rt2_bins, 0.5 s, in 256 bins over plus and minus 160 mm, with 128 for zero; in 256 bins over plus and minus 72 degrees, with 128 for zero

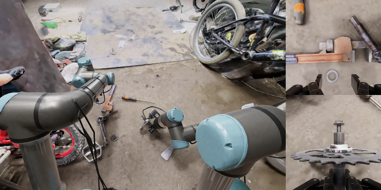R 420 -11 40, 31 31 -90, 70 -71 -1, 23. L 655 352 100, -5 -5 -100, -97 26 4, 60. Camera -69 79 925, 66 -4 -75, -7 -100 0

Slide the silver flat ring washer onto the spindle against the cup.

0 128 128 128 128 128 128 255 128 127 121 128 128 128 82
